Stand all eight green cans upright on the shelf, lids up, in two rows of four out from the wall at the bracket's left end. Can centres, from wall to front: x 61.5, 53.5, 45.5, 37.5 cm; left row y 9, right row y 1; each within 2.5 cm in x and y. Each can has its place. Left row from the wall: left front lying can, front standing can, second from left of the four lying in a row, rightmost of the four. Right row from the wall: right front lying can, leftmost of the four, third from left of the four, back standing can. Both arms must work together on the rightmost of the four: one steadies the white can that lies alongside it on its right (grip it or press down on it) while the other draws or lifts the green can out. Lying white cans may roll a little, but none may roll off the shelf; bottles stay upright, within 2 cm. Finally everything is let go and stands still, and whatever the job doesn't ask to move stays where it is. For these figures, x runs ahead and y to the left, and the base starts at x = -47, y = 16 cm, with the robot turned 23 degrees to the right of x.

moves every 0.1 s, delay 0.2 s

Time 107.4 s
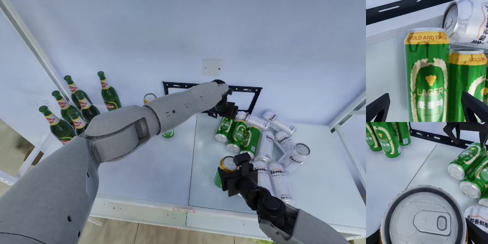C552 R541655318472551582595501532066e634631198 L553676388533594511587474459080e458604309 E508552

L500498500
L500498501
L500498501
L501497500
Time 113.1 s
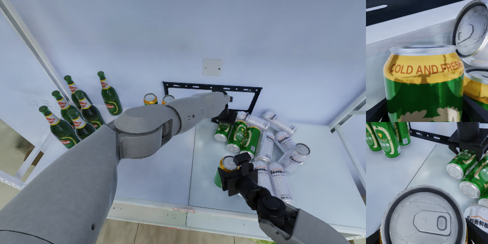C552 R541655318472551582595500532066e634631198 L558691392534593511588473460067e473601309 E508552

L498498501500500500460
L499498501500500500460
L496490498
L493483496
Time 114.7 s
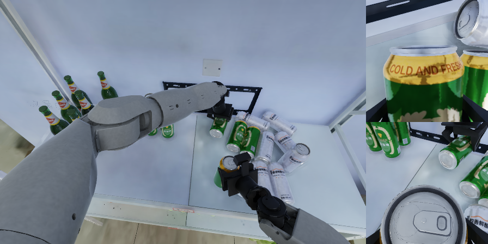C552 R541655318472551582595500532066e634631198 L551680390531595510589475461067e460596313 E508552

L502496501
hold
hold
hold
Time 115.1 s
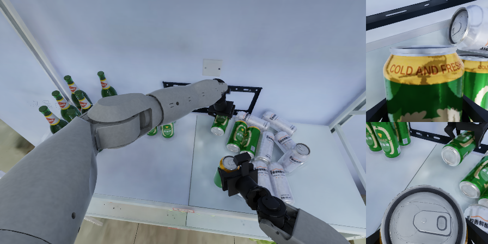C552 R541655318472551582595500532066e634631198 L552677391532594511588474460067e459595313 E508552

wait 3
L488495492506499499490
L476493484513498497490
L466492476516498496490e424504489
L451496478518496498490e420507482
L448496477519495498490e422508477
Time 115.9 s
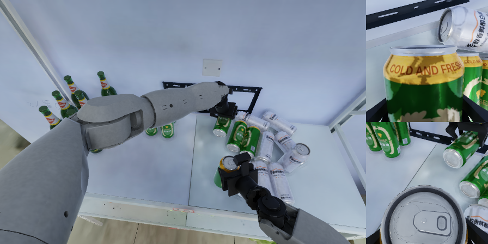C552 R541655318472551582595500532066e634631198 L553674387536591518587474458067e451596312 E508552

L450493476519495496490e426509473
L455491472519496495490e432509470
L457490473519496496490e438508468
L458491473519496496490e444507467
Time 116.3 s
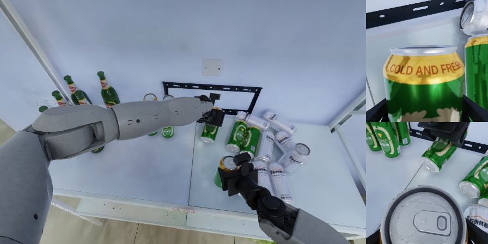C552 R541655318472551582595500532066e634631198 L537673382537584540589481459067e428598306 E508552

L459493475518496496490
L460495477516497497490
L461495480516497498490
L463492482516496497490
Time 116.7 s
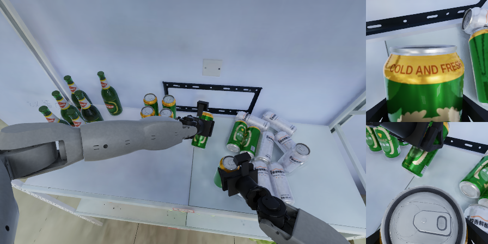C552 R541655318472551582595500532066e634631198 L524669372540569560590485458067e409601295 E508552

L465491482516496497490e467506466
L465492481516497497490e469507464
L463494479517497496490
L461498479517496496490
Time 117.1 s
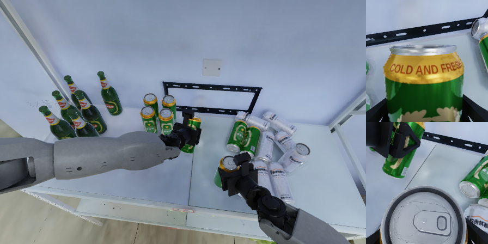C552 R541655318472551582595500532066e634631198 L511666367539552576591491459067e396601285 E508552

L457498485517496497490
L458494491517496497490
L460491492517496497490e481501471
L460492493518496497490e484503471
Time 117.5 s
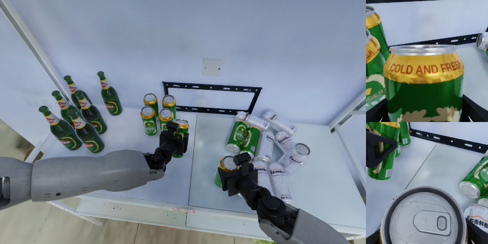C552 R541655318472551582595500532066e634631198 L498665360538531587592495461067e386603274 E508552

L458496492518496497490
L457502492516497497490
L458500495516497497490
L458495500517496497490e493507477
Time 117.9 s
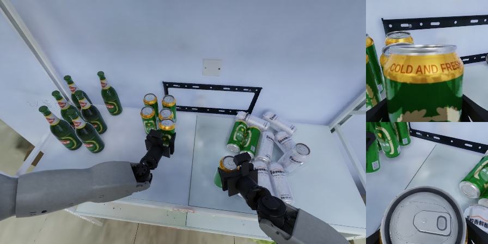C552 R541655318472551582595500532066e634631198 L484662359535508593593499464067e381604265 E508552

L460495501517497497490e496511475
L463502503514497497490e500514478
L467512502510498498490
L480514499504499499490
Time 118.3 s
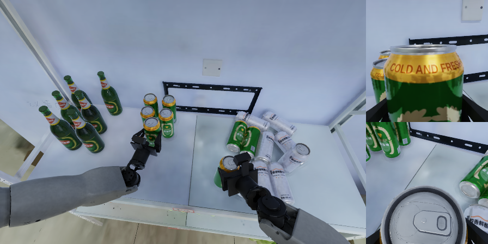C552 R541655318472551582595500532066e634631198 L469659361531485594595502469067e379606259 E508552

L492508502
L497501507503501499490e507514490
L495502510503500499490e508516488
L494505505e506514487
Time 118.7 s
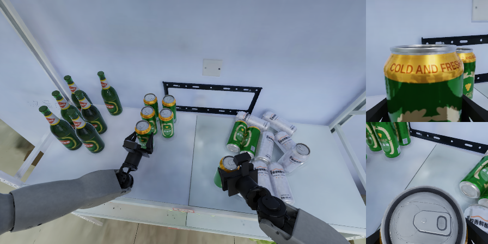C552 R541655318472551582595500532066e634631198 L461664363530480593595503470067e380609256 E508552

L496513496
L500512493
L499506499
L498499502e504508492
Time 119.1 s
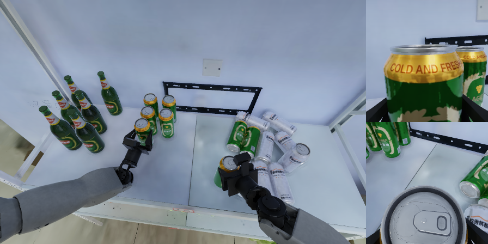C552 R541655318472551582595500532066e634631198 L459667366529479593596503471067e382614253 E508552

L498499501e505509490
L498505497
L501509494
L501504495
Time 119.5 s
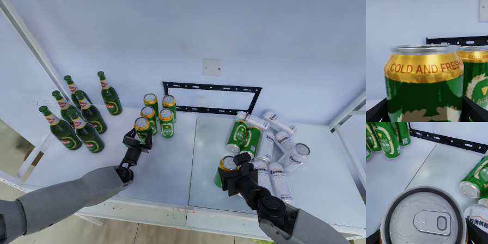C552 R541655318472551582595500532066e634631198 L459667368529478593596503471067e384617251 E508552

L501501496e501503494
L501501496e501502494
L500502495
L501501495
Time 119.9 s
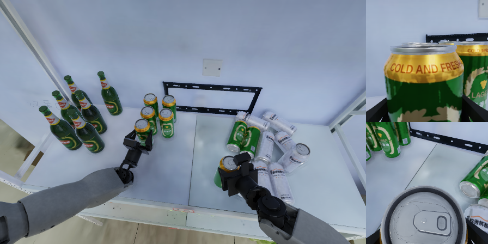C552 R541655318472551582595500532066e634631198 L459669368529478593596503471067e384618250 E508552

L500501497
L500501498
L500501498
hold
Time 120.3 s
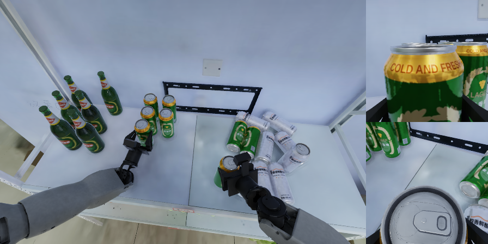C552 R541655318472551582595500532066e634631198 L459669367529477593596503471067e385618250 E508552

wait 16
R500498499 L500498500500500500515
R500499499 L500498500500500500515
L496496486500500500514
L491494471e487494476
L490495461498500501500e482490469
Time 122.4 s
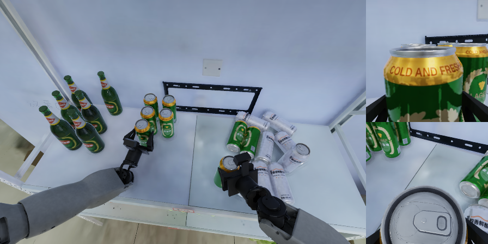C552 R541655318472551582595500532066e634631198 L459667367529476593596503471079e384618249 E508552

L489501456496500502500e480487467
L505506458489502503500
L520508465484503504500
L530504476482504504500
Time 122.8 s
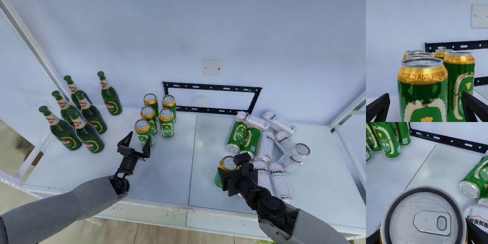C552 R541655318472551582595500532066e634631198 L457665355529478593595503470080e379615241 E508552

L532498485483504503500
L534499489483504503500e499497499
L536501490483504503500e503502500
L536502493483503503500
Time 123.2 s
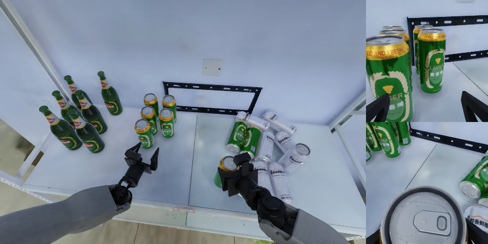C552 R541655318472551582595501532066e634631198 L469668345535503594594500465080e375611239 E508552

L540506492482503503500
L541502499484504503500
L541497505486504502500
L539495511487503502500
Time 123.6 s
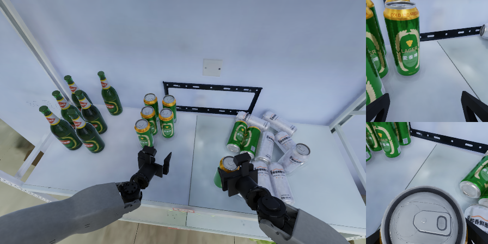C552 R541655318472551582595501532066e634631198 L482671342538528588592497461080e377613241 E508552

L539498511487503502500
L540498514488503502500e530523517
L539498517489502502500e533523518
L538500516489502501500
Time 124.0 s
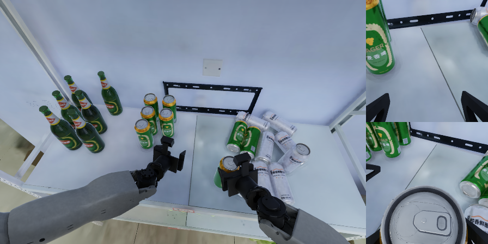C552 R541655318472551582595501532066e634631198 L497671345540546579590493458080e384619248 E508552

L539501515488503501500
L537499518489502502500
L537498519490502502500
L538497518490503502500
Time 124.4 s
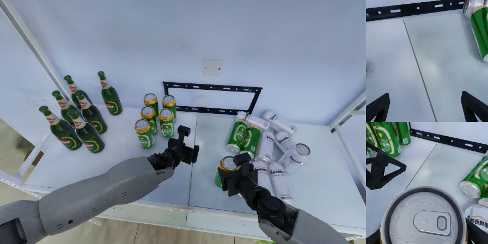C552 R541655318472551582595501532066e634631198 L510672351541559569590489457080e397627255 E508552

L537498518489503502500e543514522
L537498519489502502500e545512522
L540500516488502501500
L541501513488503501500
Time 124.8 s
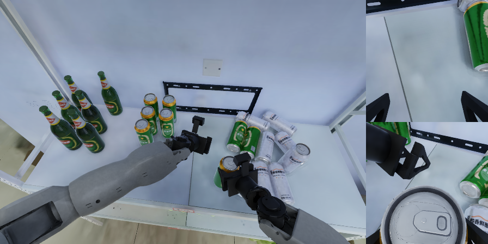C552 R541655318472551582595501532066e634631198 L522673358540570559589486456080e411632265 E508552

L538498517489503502500
L538498518489503502500
L539497518489502502500e540485537
L539497517489502502500e538480539
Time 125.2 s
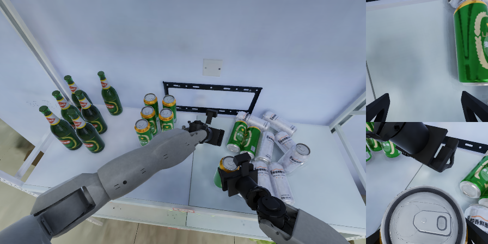C552 R541655318472551582595501532066e634631198 L536675363539580545588481456080e428634274 E508552

L539495519489503502500
L532493524491502503500
L532493518492502502500e536476530
L528496509493502501500e525475527
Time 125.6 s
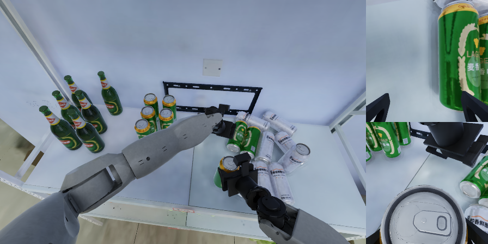C552 R541655318472551582595501532066e634631198 L549676370538587531588477458080e442629286 E508552

L520496509495502501500
L513494514496501501500
L511497510496501501500e513479518
L511499504496501501500e508477519
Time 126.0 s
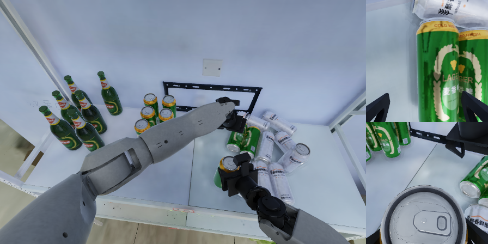C552 R541655318472551582595501532066e634631198 L559675373537590522587475457080e453622295 E508552

L509495506
L507492509499499500500
L508495506498500500500e507481514
L508500502497501500500e506478515
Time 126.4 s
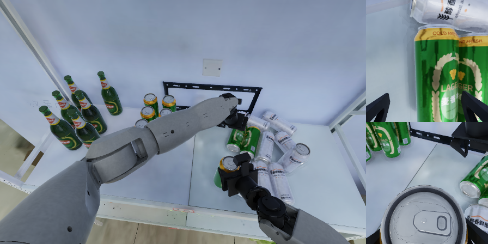C552 R541655318472551582595501532066e634631198 L562676375535592517587475457080e457616300 E508552

L506496507498500501500
L503491510
L503494504e502491505
L501498499e499493504
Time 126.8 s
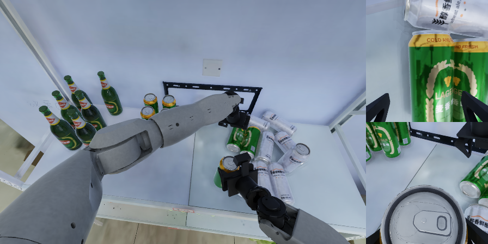C552 R541655318472551582595501532066e634631198 L564676377535592514587473458080e459611304 E508552

hold
hold
hold
hold
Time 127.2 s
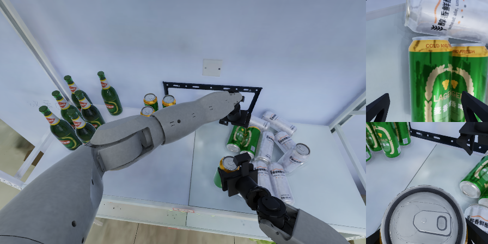C552 R541655318472551582595501532066e634631198 L565675377535593514587474458080e461609305 E508552

hold
L504510501
L508521501
L505517501
L508514498e509491504
L508515499e509489505
L503508504
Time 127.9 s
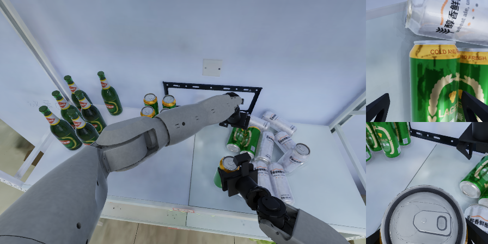C552 R541655318472551582595501532066e634631198 L567682377535593514587473459080e464610305 E508552

L504499507
L503501505
L502506504e506491504
L503507502e507490505
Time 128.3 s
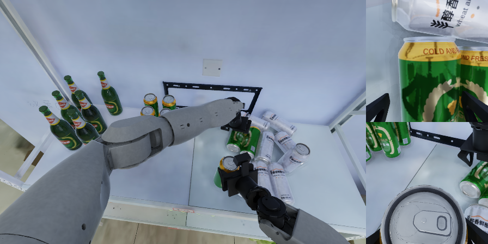C552 R541655318472551582595501532066e634631198 L569686377536593513587473459080e466608306 E508552

L503504503
L504503503
L503504501
L503505500
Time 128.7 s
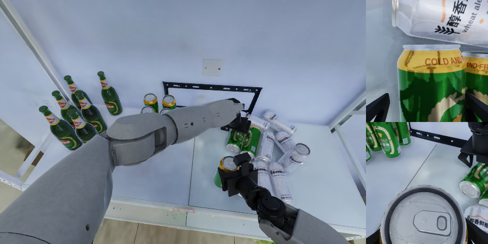C552 R541655318472551582595501532066e634631198 L569689378536592514587473459080e469606307 E508552

L503506501e507494502
L503507500e507494502
L502502500
L502499499
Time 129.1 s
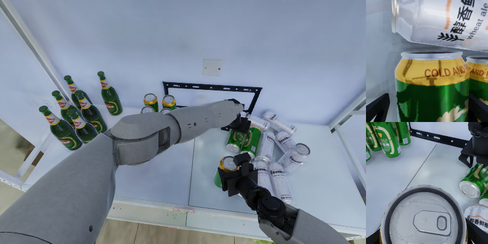C552 R541655318472551582595501532066e634631198 L570691380536592514587473459080e471605307 E508552

L501498499
L501499499
L501498499
L501498499
L501498499
hold
L500499500500500500460
L500498500500500500460
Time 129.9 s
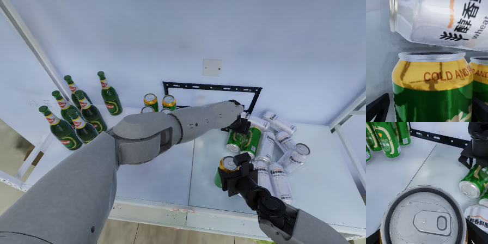C552 R541655318472551582595501532066e634631198 L570692380535593514587474459080e472605307 E508552

L498499501501500501460
L498499501501500500460
L498499501500500500460
L499499501500500500460
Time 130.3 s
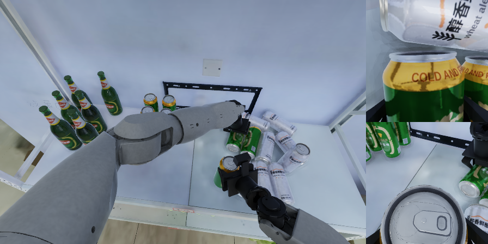C552 R541655318472551582595501532066e634631198 L571692379536592514587472459067e472605307 E508552

L497491502
L496483503
L492472505
L491461508
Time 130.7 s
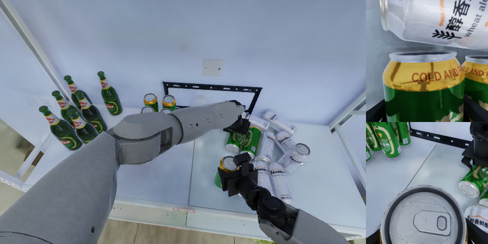C552 R541655318472551582595501532066e634631198 L571692378535593514587474458067e471605307 E508552

L495456510
L497456512
L499471509
L504483504
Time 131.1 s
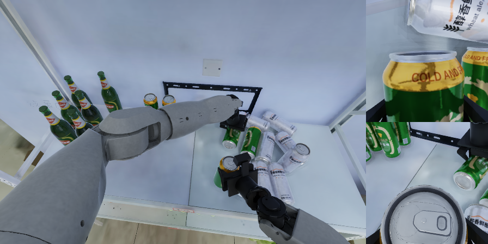C552 R541655318472551582595501532066e634631198 L565683380533593514588475459067e464603309 E508552

L506490501e501491504
L507491500
L507488502
L508485505
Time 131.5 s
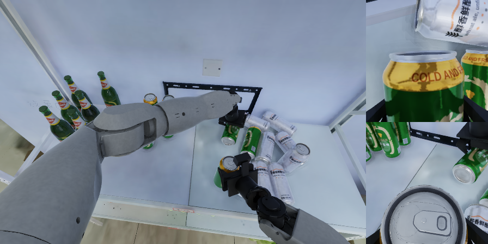C552 R541655318472551582595501532066e634631198 L564681380533594514588475459067e462600311 E508552

L506488503
L504494500
L502498499
hold
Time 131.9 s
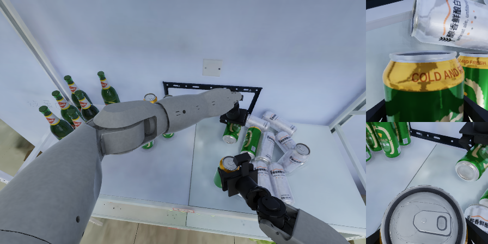C552 R541655318472551582595501532066e634631198 L565678381534593514587474459067e462599311 E508552

hold
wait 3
L486495496506498499490
L472492492513497498490
L461491488516496498490
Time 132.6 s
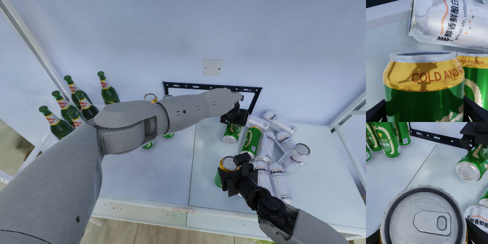C552 R541655318472551582595501532066e634631198 L566677381535592516587474459067e460599311 E508552

L448496492517494500490e433508487
L447496491517494499490e437509483
L453495489516495498490
L459493487516496498490
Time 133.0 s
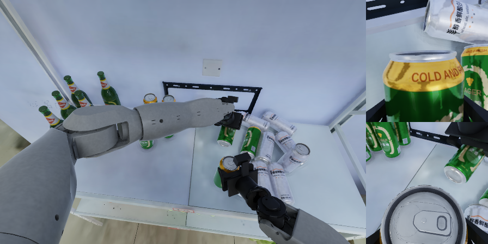C552 R541655318472551582595501532066e634631198 L555673378536586536589480458067e442601309 E508552

L462491488516496498490
L462490488517496497490
L460492489518495498490e459510473
L460492489519494498490e462512470
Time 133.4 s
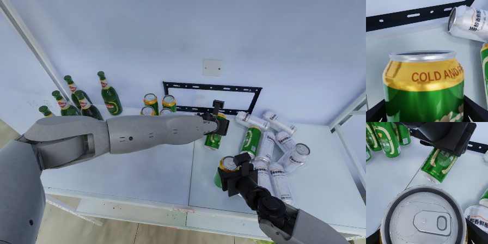C552 R541655318472551582595501532066e634631198 L540670373537574557590486459067e423603302 E508552

L458495487518494498490
L461496486518495498490
L463493489520494498490
L464491491521494497490e476513469
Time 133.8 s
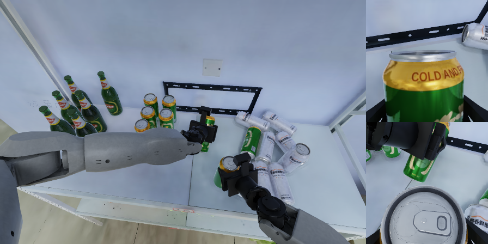C552 R541655318472551582595501532066e634631198 L526667369535555576592493463067e410606293 E508552

L466492490520495497490e478516467
L465495486520495497490e480517466
L464500484519494497490
L464501485518494498490
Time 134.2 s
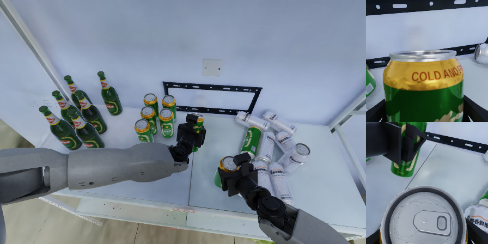C552 R541655318472551582595501532066e634631198 L514662368531530590595498468067e401610283 E508552

L466495489520494498490
L467492491521495497490e492519466
L468494490521495497490e495525460
L464500489521494497490e497532450
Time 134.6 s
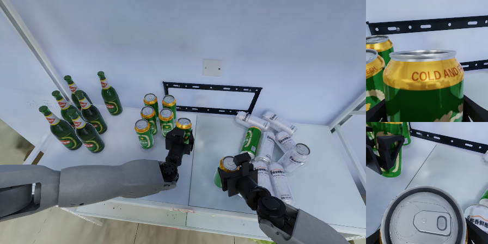C552 R541655318472551582595501532066e634631198 L501661363524505597597502476067e397614274 E508552

L460506486521494498490e501535446
L468510486515495498490e503530452
L471512491512497499490e504526458
L474514495509498499490e505521465
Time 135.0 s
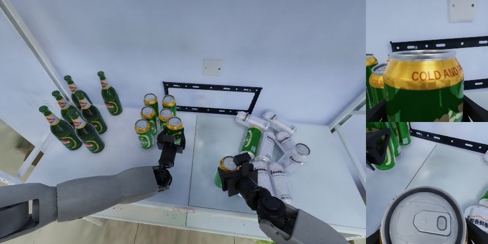C552 R541655318472551582595501532066e634631198 L492659363519485597598504481067e396621264 E508552

L478515498506499500490e506517472
L486516497
L496512497
L500504499e508511484
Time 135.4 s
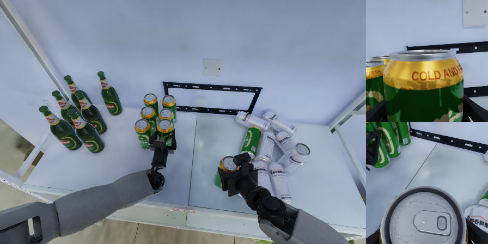C552 R541655318472551582595501532066e634631198 L483663364515475596599504485067e398629253 E508552

L499500501e510513481
L498504497
L501513492
L501508494e510511481
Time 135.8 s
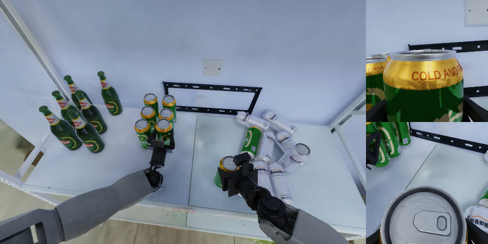C552 R541655318472551582595501532066e634631198 L481665366516473595599504485067e400632249 E508552

L500503498e512513479
L499505495
L504507491
L504503493e503502493
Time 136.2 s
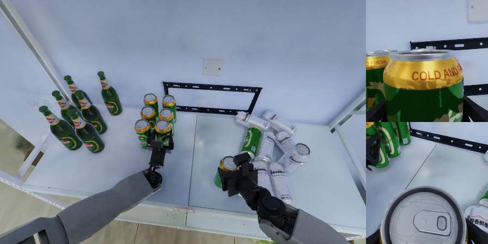C552 R541655318472551582595501532066e634631198 L481667367515473595599504485067e403636244 E508552

L501503494e502501493
L501503494
L501503494
L500502496
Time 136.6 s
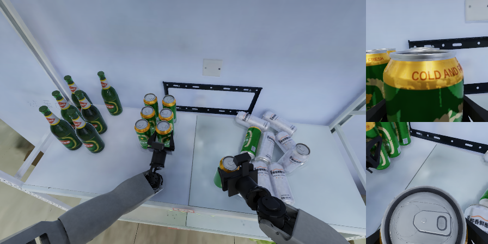C552 R541655318472551582595501532066e634631198 L481667366516473595599504484067e404637242 E508552

L500501497
hold
hold
hold
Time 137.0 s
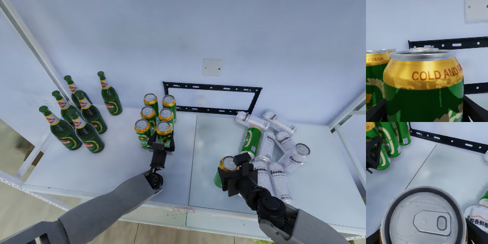C552 R541655318472551582595501532066e634631198 L482667365516473595599504484067e404637242 E508552

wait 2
L500500500499500500515
L500500500499499500515
L500499500500499500514
hold
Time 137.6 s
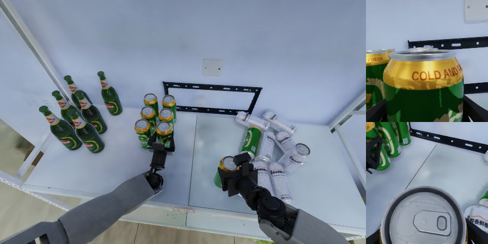C552 R541655318472551582595501532066e634631198 L482667365516473595599504484072e404637242 E508552

hold
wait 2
L497496486
L495493472
R486499504500499500490 L494492462499501500500e486497462
